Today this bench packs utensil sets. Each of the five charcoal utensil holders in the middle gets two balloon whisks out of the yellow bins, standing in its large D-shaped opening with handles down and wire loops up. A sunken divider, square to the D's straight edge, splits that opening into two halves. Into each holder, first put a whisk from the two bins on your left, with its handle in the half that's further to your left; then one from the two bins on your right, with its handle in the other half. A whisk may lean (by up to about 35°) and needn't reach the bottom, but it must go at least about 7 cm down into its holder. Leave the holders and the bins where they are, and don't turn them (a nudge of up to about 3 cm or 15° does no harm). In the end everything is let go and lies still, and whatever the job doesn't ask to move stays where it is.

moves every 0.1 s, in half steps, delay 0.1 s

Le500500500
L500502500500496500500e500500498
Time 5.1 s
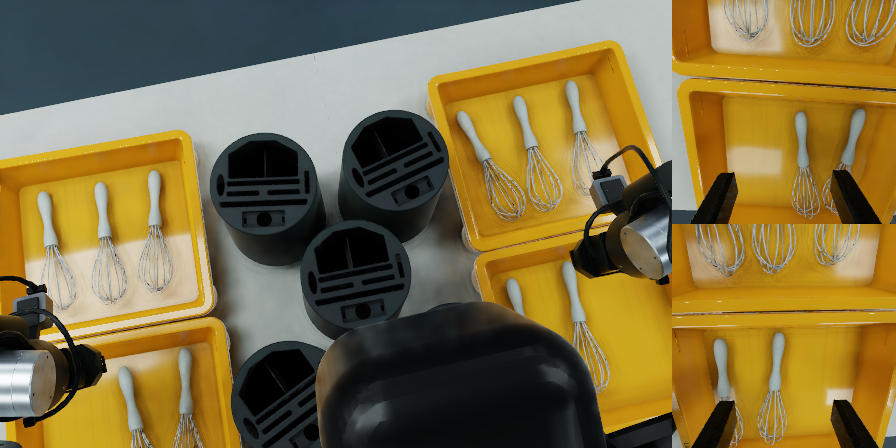C576 R602738295503600504599497516064e625692236 L415736258497600506597501526063e422692193

L500502498500492500500e500500498
L502504498500488498500e501500496
L503506496500484498500e503500495
L503508495500480498500e504500493
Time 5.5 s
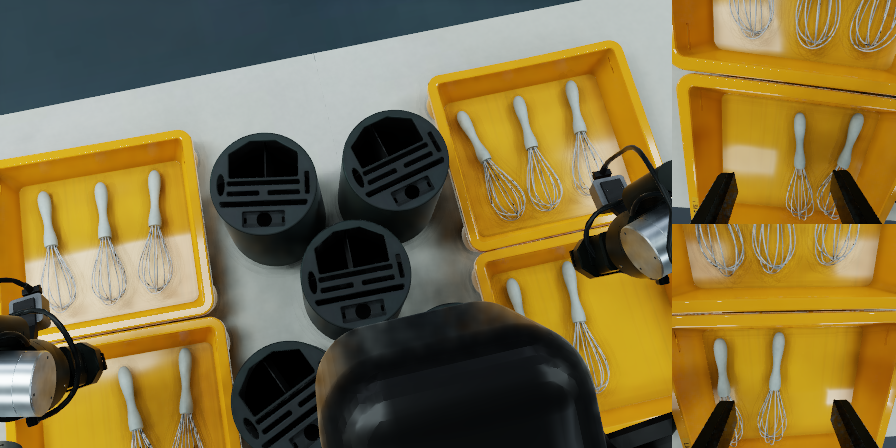C576 R602738295503600504599497516064e625692236 L415737258497600506594500533063e422692193

L504508493500476498500e504502491
L504508493501474496500e504502491
L506510493501470496500e504500491
L506512493501466496500e504500489
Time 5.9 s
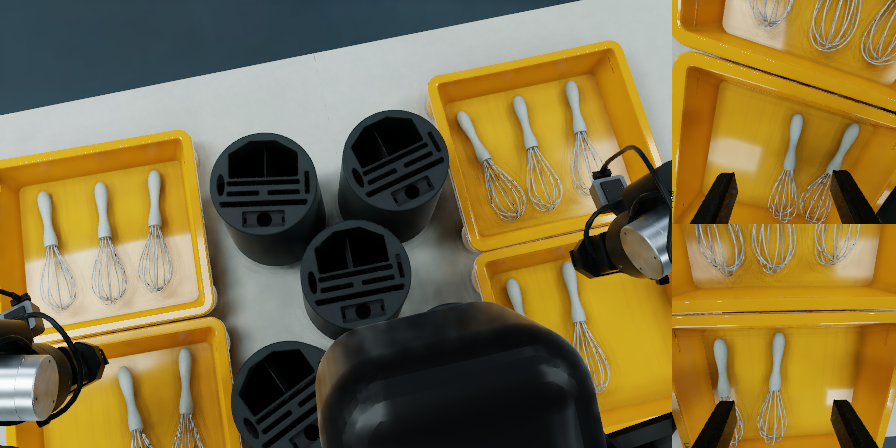C576 R602738295503600504599497516064e625692236 L415738257498600506585498553063e423693191

L506512491501466496500e506502489
L506512491501464496500e507502487
L506512491501460496500e505500487
L506514489501458494500e505500485
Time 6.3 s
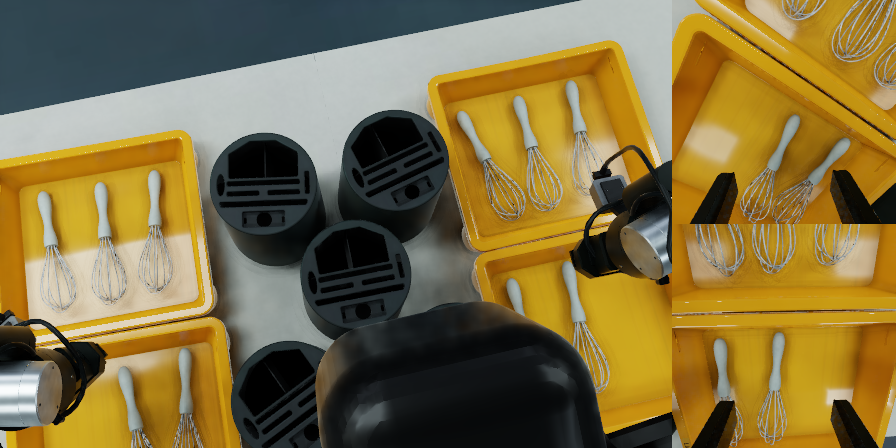C576 R602738295503600504599497516064e625692236 L416741255499600507566495575063e424693189

L508514489501456494500e507500485
L508514489499454494500e507500485
L508514489501452494500e507500485
L509516488501450494500e510500484
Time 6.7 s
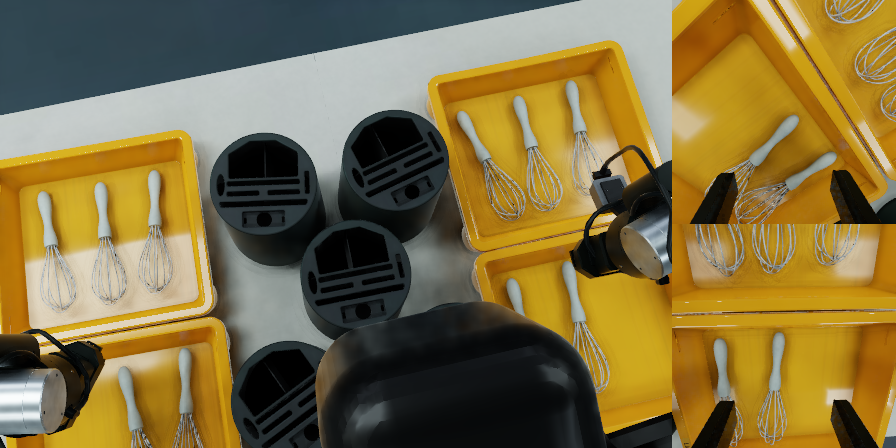C576 R602738295503600504599497516064e625692236 L418743254501600508539492592063e424693187

L509516486499450494500e507500485
L509514488499450494500e507500485
L509514488499448494500e507500485
L509514488499448494500e507498485
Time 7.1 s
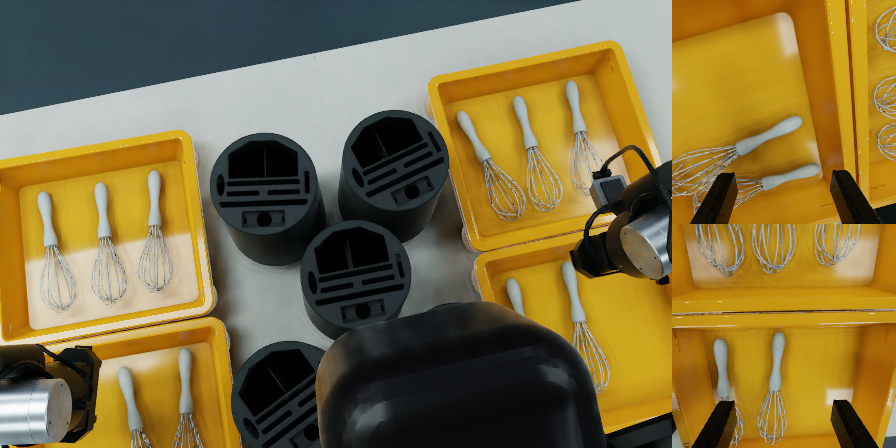C576 R602738295503600504599497516064e625692236 L420746251502600509495491600063e426692183

L509514488499448494500e508498483
L509514488499448494500e510498484
L509514488500448492500e510498484
L509512488500448492500e510498484
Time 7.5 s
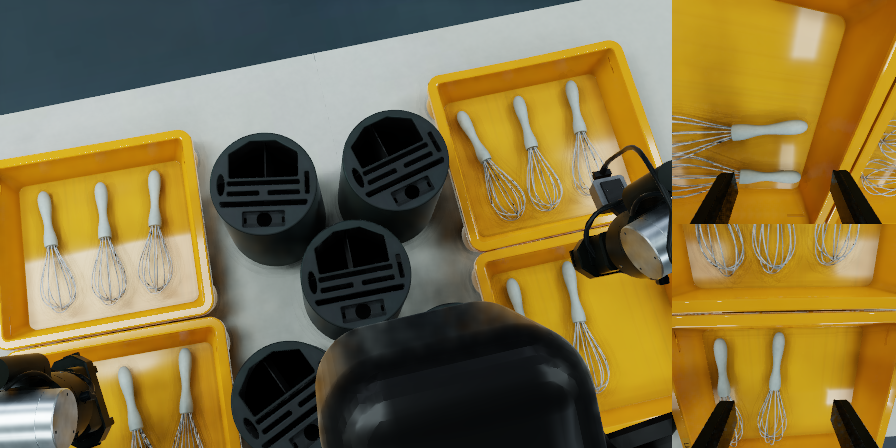C576 R602738295503600504599497516064e625692236 L421748250503599510461492592063e428692181

L509512486499448494500e510498484
L509512488499448494500e510498484
L509512488498448491500e507498485
L509512488497450493500e507496485
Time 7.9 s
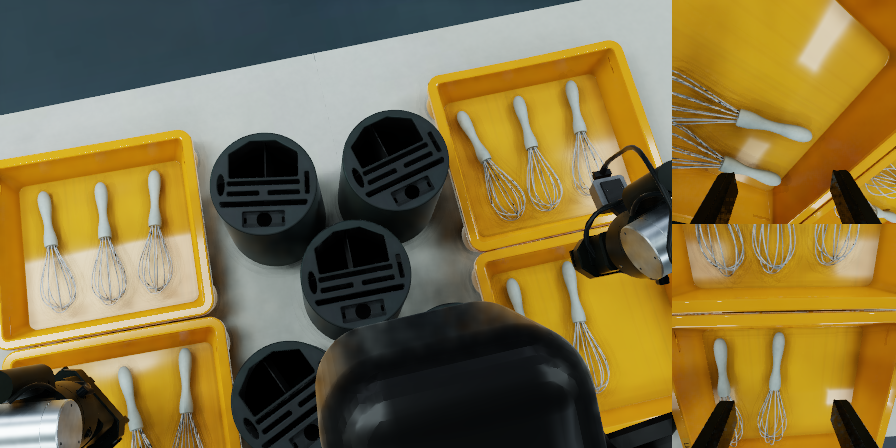C576 R602738295503600504599497516064e625692236 L423751247505599511424496565063e430691177

L509512488499452494500e509496486
L509510488499454494500e510496484
L507510487497454493500e509496488
L506510489497456493500e507498487
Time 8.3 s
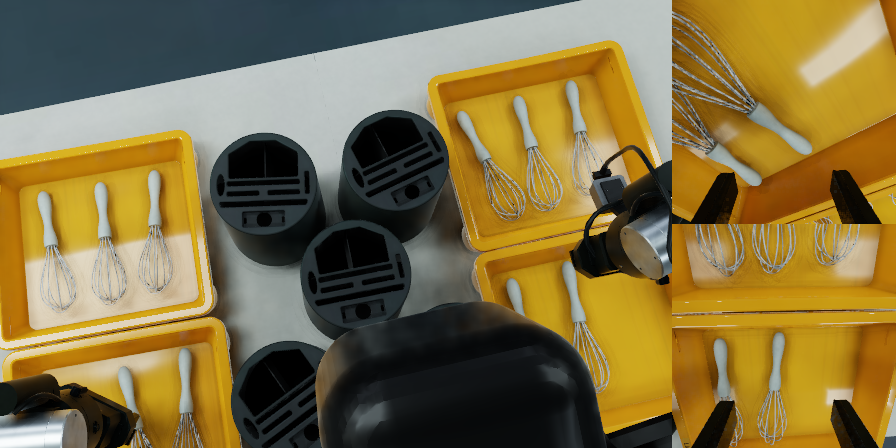C576 R602738295503600504599497516064e625692236 L424753245505599512406501533063e431691174

L506508489499458494500e509496488
L506508489499462494500e509496488
L506508491499464494500e506496489
L506508491499466496500e506498491
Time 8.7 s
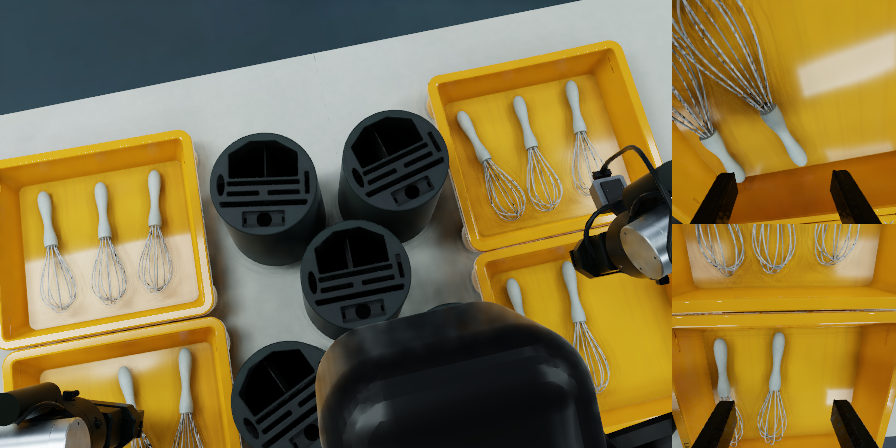C576 R602738295503600504599497516064e625692236 L425754244506599513400506504063e432690172

L506506491497468495500e506498491
L506506493499472496500e506498493
L504506493499476496500e506498493
L504504493499478496500e504498493
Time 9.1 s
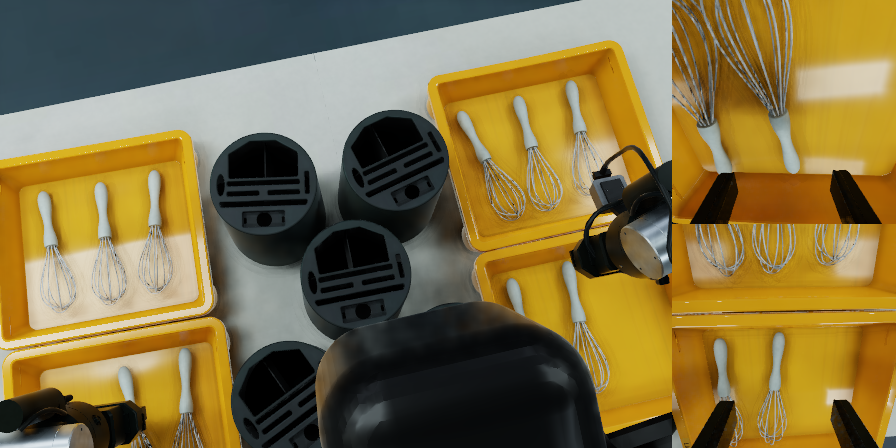C576 R602738295503600504599497516064e625692236 L426756242506599513402509482063e433690170

L503504495499482496500e503498495
L503504495498486498500e503498495
L503502496500490498500e503498496
Le503500496
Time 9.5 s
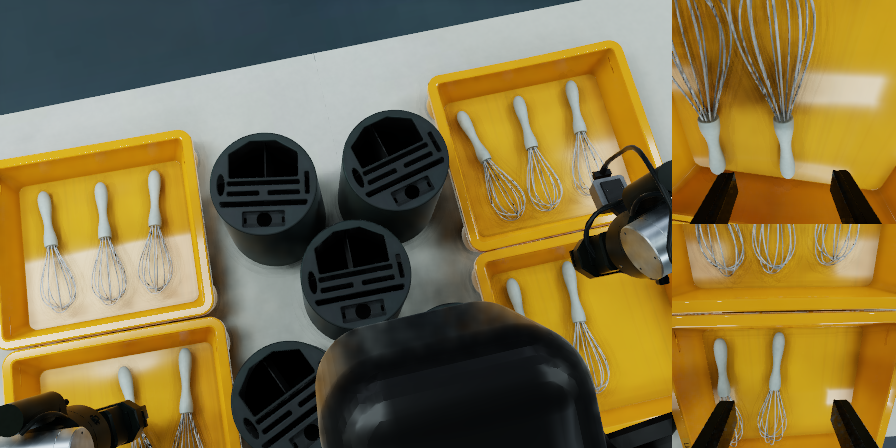C576 R602738295503600504599497516064e625692236 L426756242507599514405510472063e434689170

Le502500498
hold
hold
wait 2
L500510498500498500478
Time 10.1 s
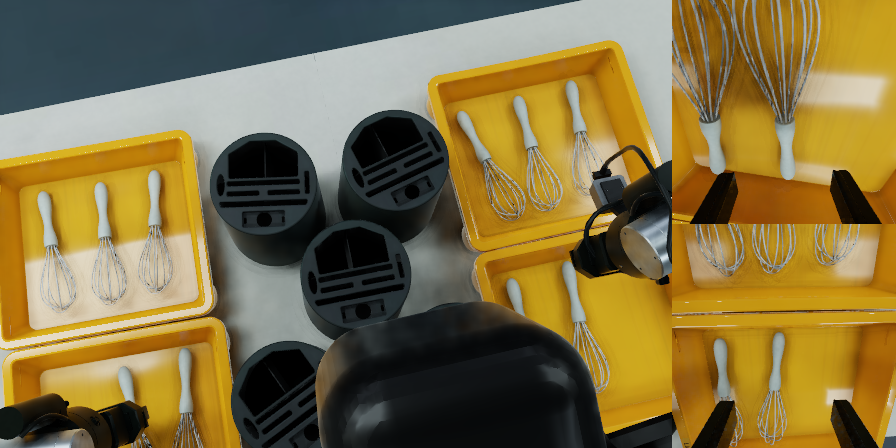C576 R602738295503600504599497516064e625692236 L427756241507599514405511471063e434689169

L503520496500498500478
L505526495498498500488
L505526497
L502526500
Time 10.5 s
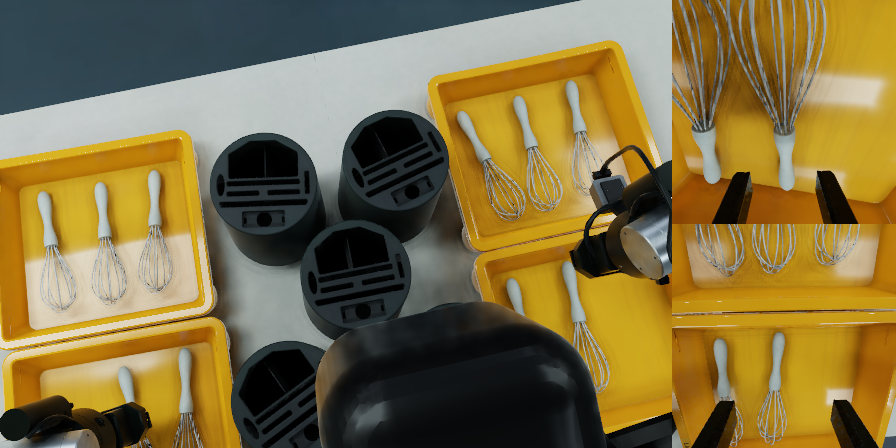C576 R602738295503600504599497516064e625692236 L427760240507599513405511470042e436690169

L502526502
L502526502
L503526505
L503524505500500500495
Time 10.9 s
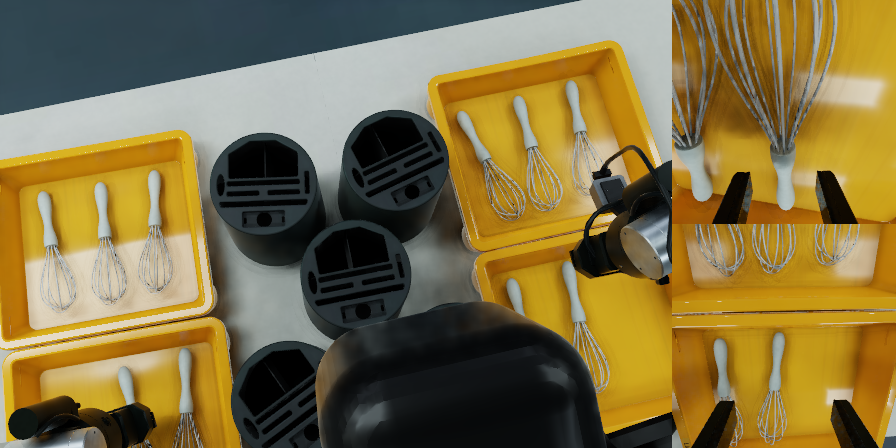C576 R602738295503600504599497516064e625692236 L427765240507599513405511469042e437692170

L501524504500500500495
L502520502500500500487
L502516502500500500489
L501512504500502500488
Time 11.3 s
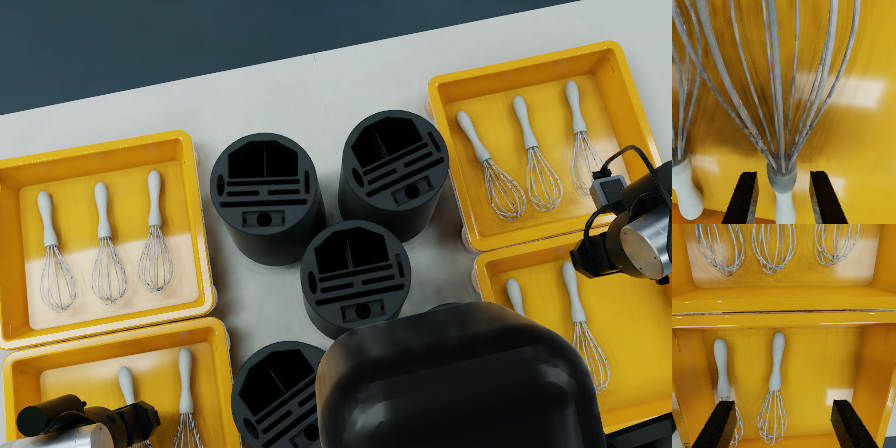C576 R602738295503600504599497516064e625692236 L428770241507599513405510469028e438693171

L501508504500502500492
L502504502502500500476
L500502502502500500479
L500502502500500500487
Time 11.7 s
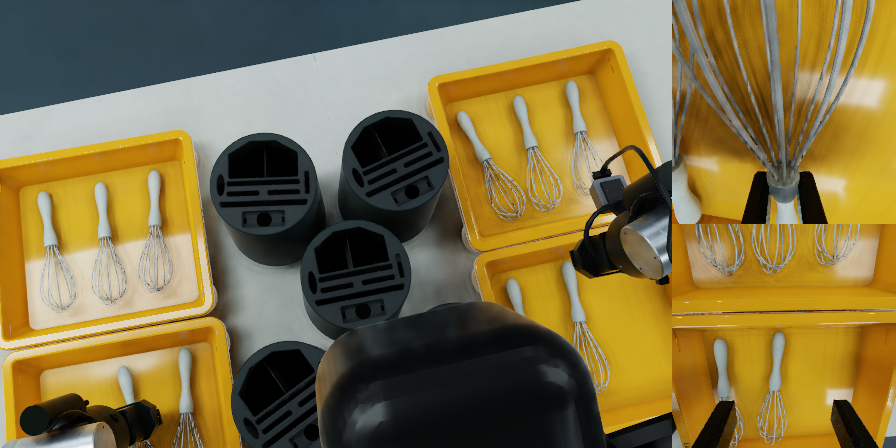C576 R602738295503600504599497516064e625692236 L428771241507599514405511470014e438694171

L500502502500500500487
L500502500500500500487
L500490500
L500478500
L498472500
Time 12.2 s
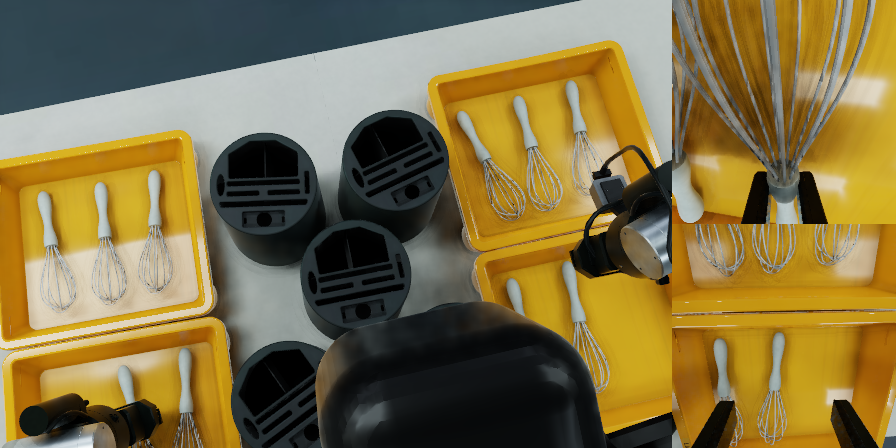C576 R602738295503600504599497516064e625692236 L428770242507599514405511470014e438693171

L496472499
L498470500
L498470500
L498472500
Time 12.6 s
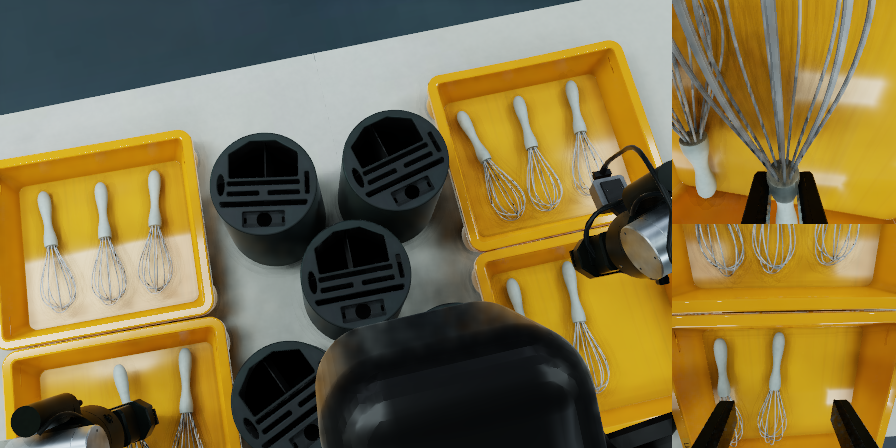C576 R602738295503600504599497516064e625692236 L428764242507599514405511469014e437692170

L498472498
L498484498
L496496499
hold
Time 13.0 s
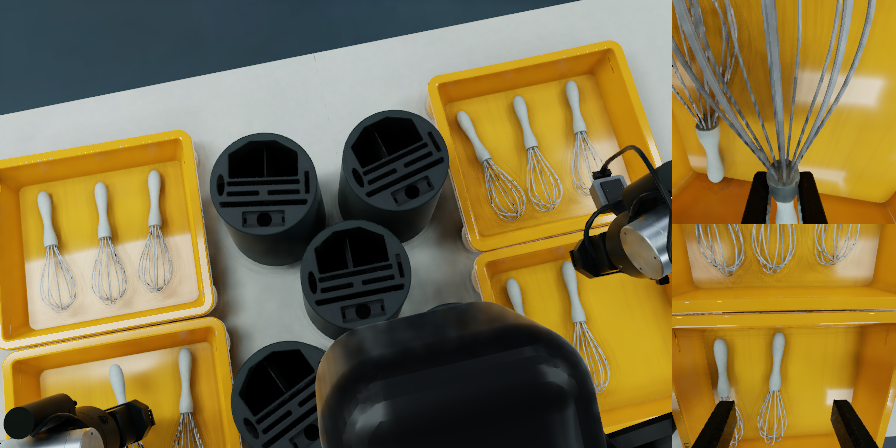C576 R602738295503600504599497516064e625692236 L428759242507599514405511470014e436691169

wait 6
Re500500500
R499502504500504500500e500500502
R500504508502510500500e499500504
R499504512502514500500e499502506
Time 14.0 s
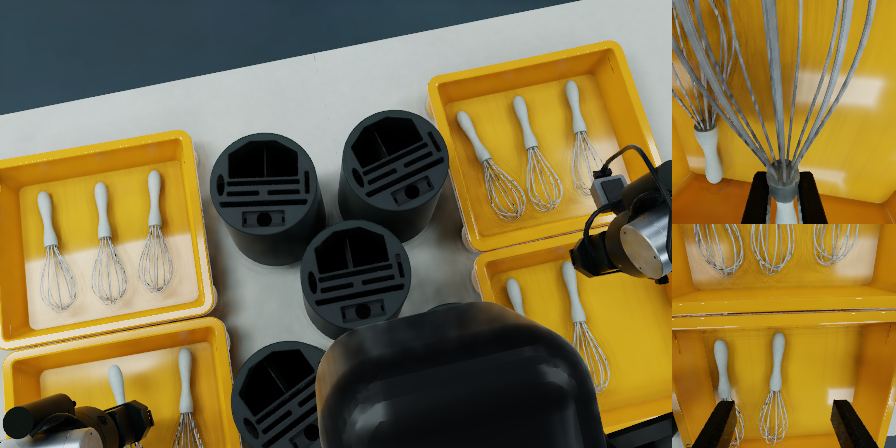C576 R602738296503600504599497513064e625692237 L428759241507599514405511470014e436691169

R499506514502518502500e496502509
R498508518502522502500e496502511
R500510520502526502500e495502513
R499510522502530502500e495502515
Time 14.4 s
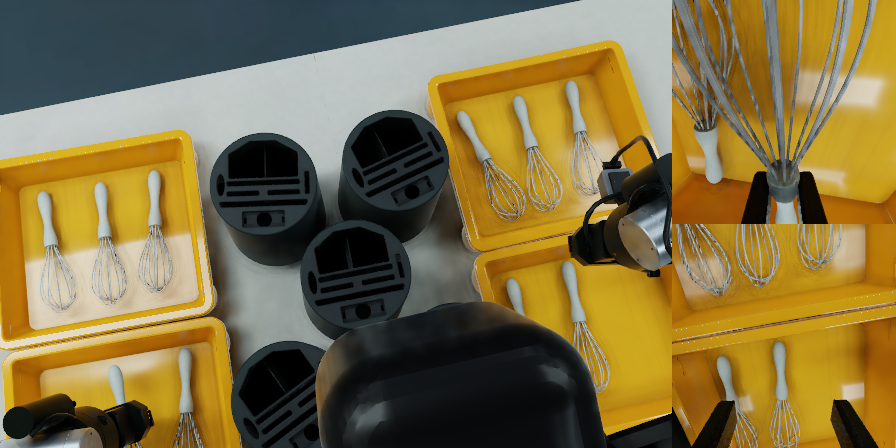C576 R602740299502600505600498498064e624692238 L428759241507599514405511470014e436691169

R499512524502532502500e495502515
R498512528504536503500e494502517
R499512533504540503500e492502519
R499514533504540503500e492502521
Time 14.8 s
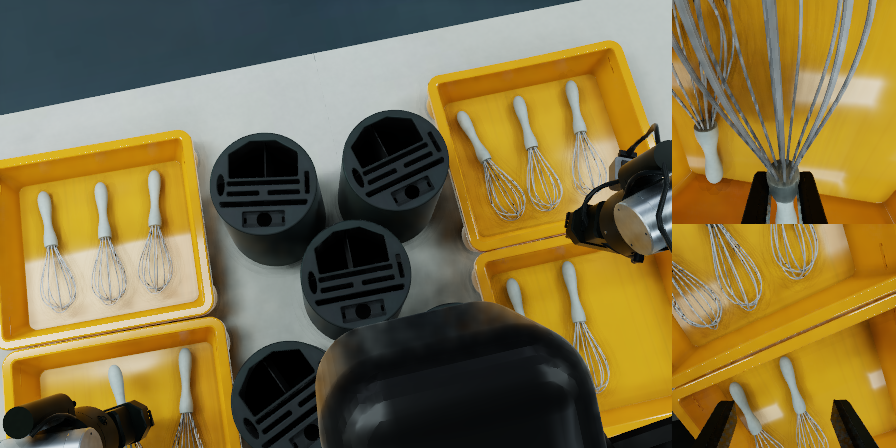C576 R601742305501600507596501472064e623693242 L428759241507599514405511470014e436691169

R499514535503542505500e492502521
R499516535503546505500e491502523
R500516539505548503500e491500523
R500516539504550503500e491500525
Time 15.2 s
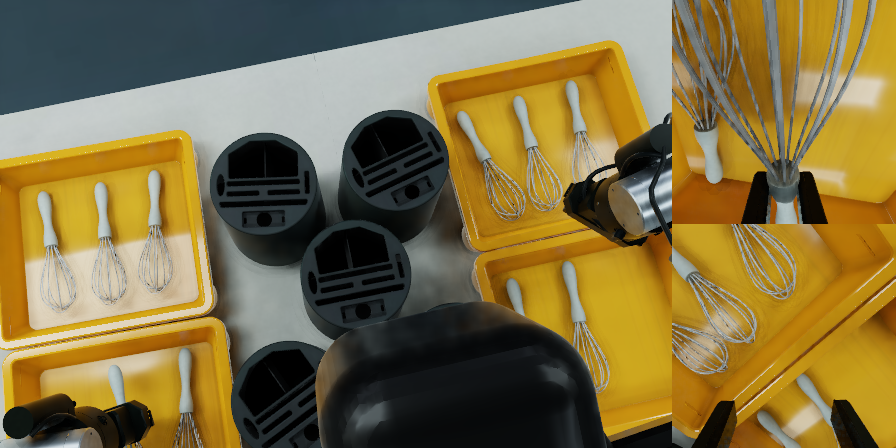C576 R601745312501600509581505441064e621693246 L428759241507599514405511470014e436691169

R502514539503550505500e490500527
R502514539505552505500e489500524
R502516539505554505500e489500524
R502516539505552505500e488498526
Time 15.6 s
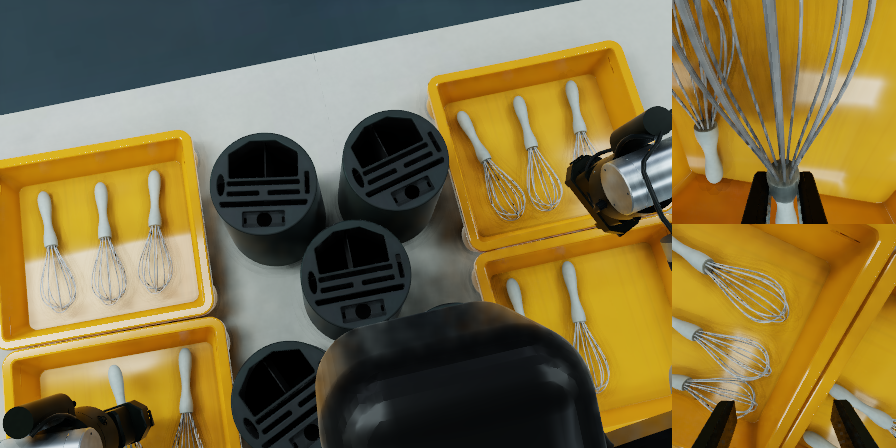C576 R602748320501599512551510414064e619693251 L428759241507599514405511470014e436691169

R502514539505554505500e488498526
R502514539505554505500e488496528
R504512540505554505500e488496528
R506512540505554505500e488496528
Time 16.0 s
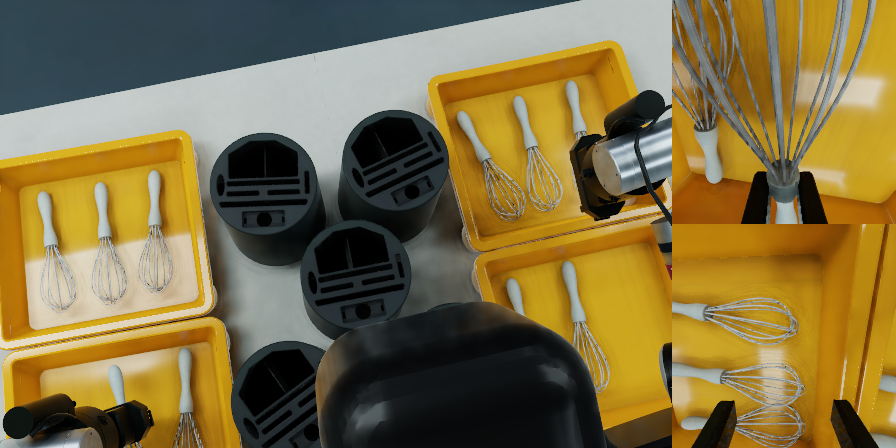C576 R602751329503599515506515401064e616693257 L428759241507599514405511470014e436691169

R506512540507554504500e486494526
R507510536507552504500e489494524
R507510536507552506500e488494526
R509508537507552506500e486492526
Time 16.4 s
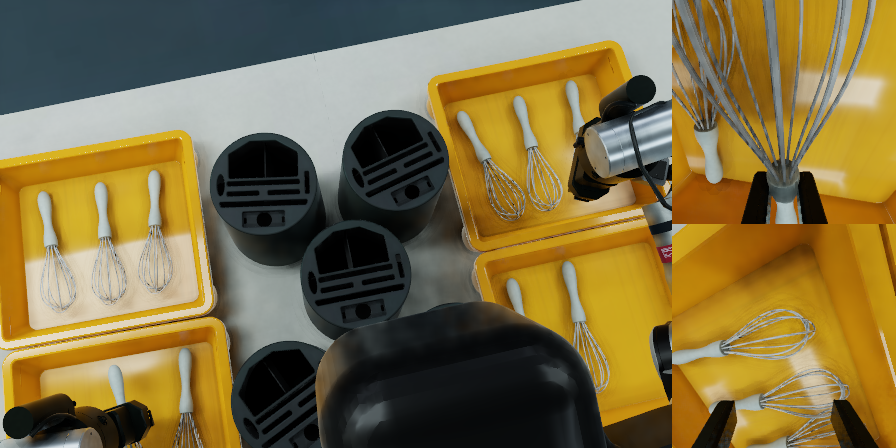C576 R603753336506598518470519407064e614692262 L428759241507599514405511470014e436691169

R507508534507550506500e486492526
R508506532507548506500e487492524
R510506531507546504500e487492522
R510504531509544504500e487492522
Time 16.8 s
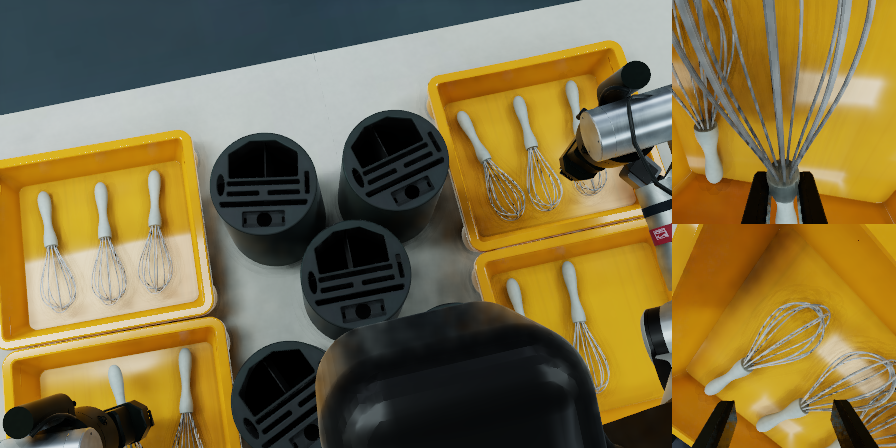C576 R605755344510597521433522429064e611690267 L428759241507599514405511470014e436691169

R508504528509542504500e490492520
R509504526507542504500e490490520
R509502526507538504500e490490520
R509500524509536504500e490492516
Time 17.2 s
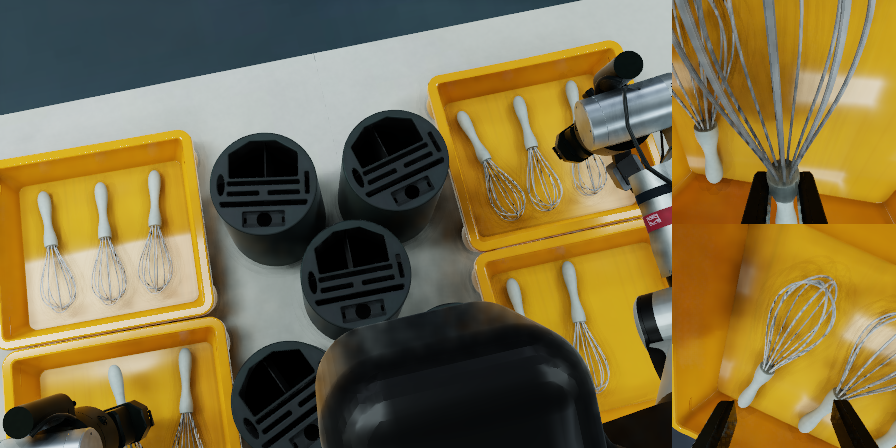C576 R607756349513596524415523452064e609688271 L428759241507599514405511470014e436691169

R510500521507534504500e491494514
R508500518507530504500e491492514
R506500518507526504500e491492512
R507500516505522503500e491494512
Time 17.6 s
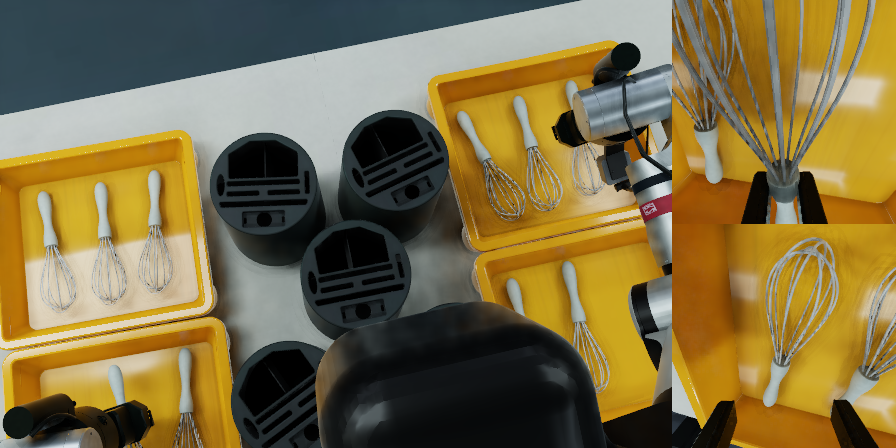C576 R608756353516595526405522476064e607687274 L428759241507599514405511470014e436691169

R507500514505520503500e494494511
R504500511504518501500e494494509
R505500507502514500500e494496507
R503498507504508501500e497498504
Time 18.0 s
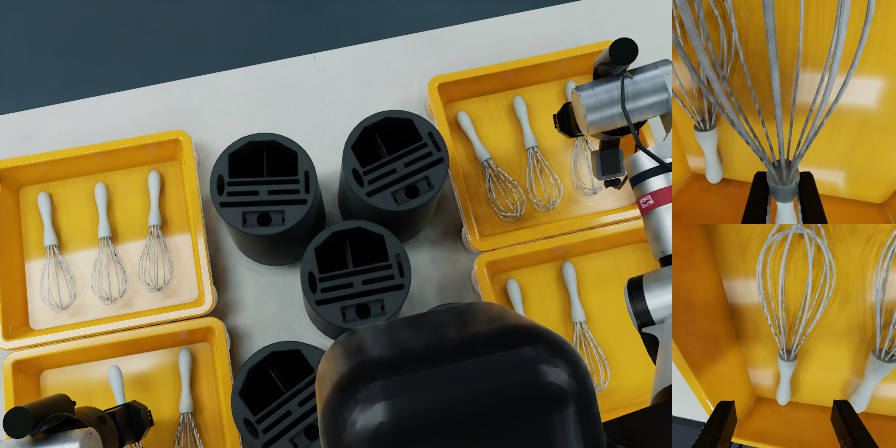C576 R610756356518595527403521492064e606686276 L428759241507599514405511470014e436691169

R504500503e500500500
Re500498502
hold
hold
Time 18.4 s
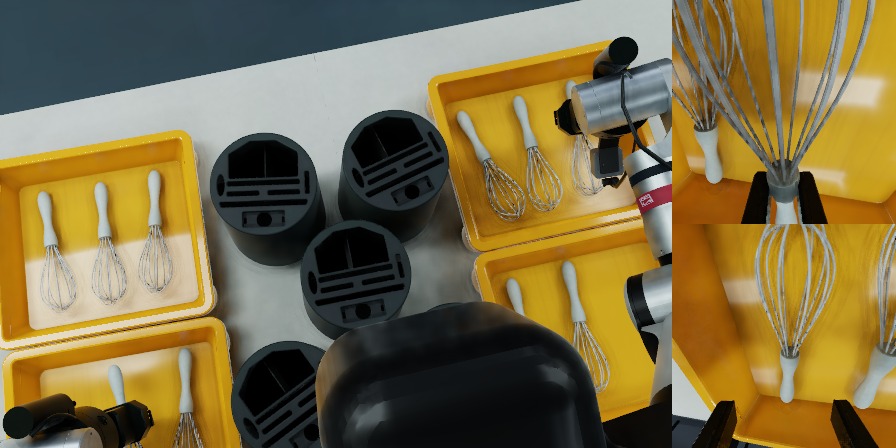C576 R610756357518594528402521494064e606686276 L428759241507599514405511470014e436691170

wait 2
L491480525508516512490e497500504
L469430577528548541490e494502507
L463382617542570564490e492502509
L478390595536556555490e492502509
L495446544516524522490e497500504
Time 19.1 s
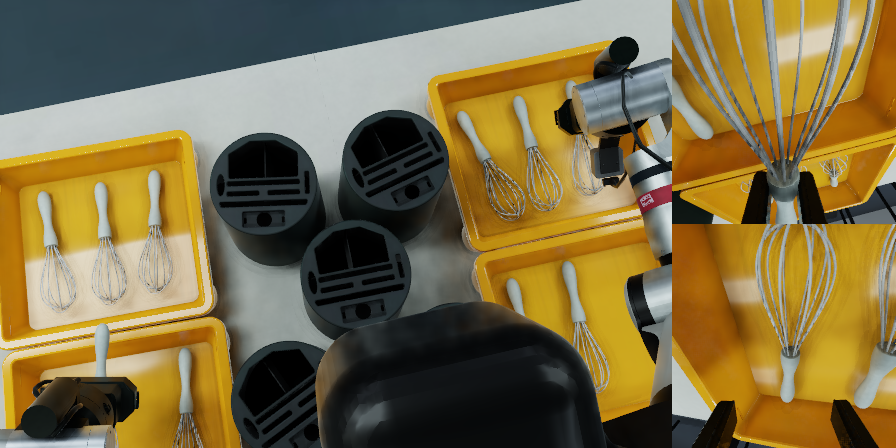C576 R610756357518594528402521494064e606686276 L422743257484592535402482504014e434691171

L501490506
hold
hold
hold
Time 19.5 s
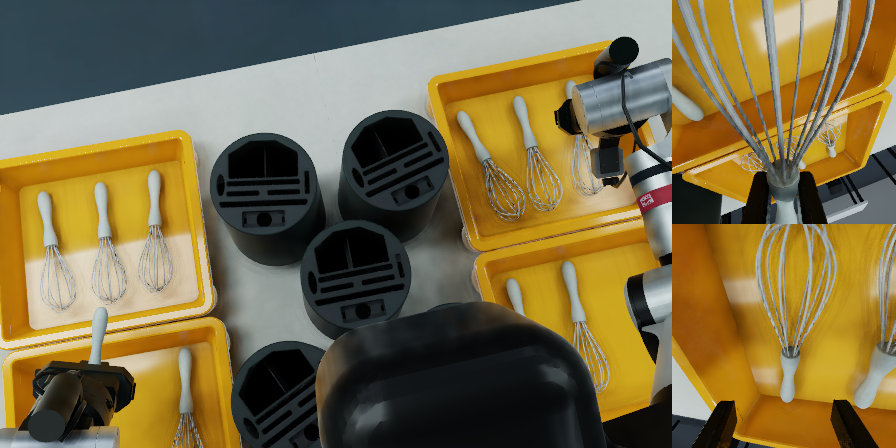C576 R610756357518594528402521494064e606686276 L421740260482590539403476509014e434691172

L500498510503504505490e500502502
L500494539508516512490e491504514
L502484576513534523490e478508534
L503468611521548535490e467508550
L514454638527560549490e460506565
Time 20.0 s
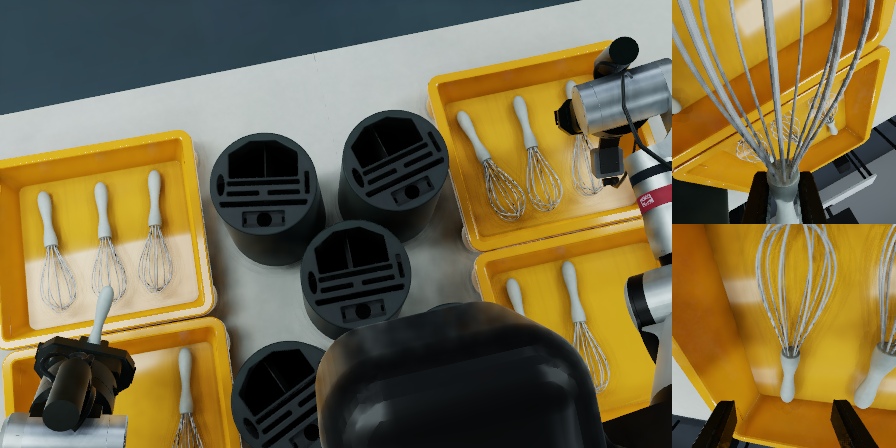C576 R610756357518594528402521494064e606686276 L421736275477582552413459527014e430692178

L529436655530570562490e455502578
L549418664534580573490e453496586
L569402660538584584490e452486590
L590396644537584594490e454476594
